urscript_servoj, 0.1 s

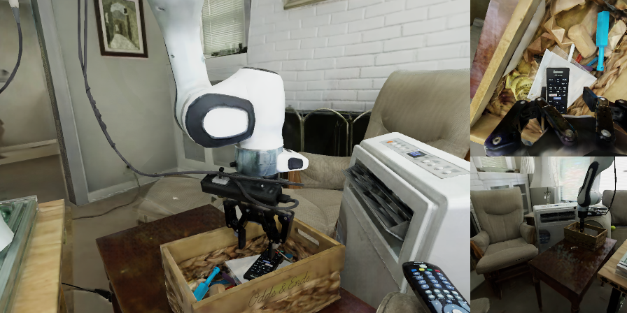R joints -22 36 5 -133 -6 167 -42, 463 -115 101, -3 6 -100, -52 85 6, 62. Camera 195 -559 425, 45 86 -24, 88 -48 -6
servoj([-0.3838, 0.6284, 0.0958, -2.3236, -0.1113, 2.9206, -0.7259])
rq_move(77)

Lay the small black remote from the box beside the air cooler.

servoj([-0.3359, 0.7210, 0.0527, -2.2718, -0.1285, 2.9784, -0.7083])
rq_move(76)
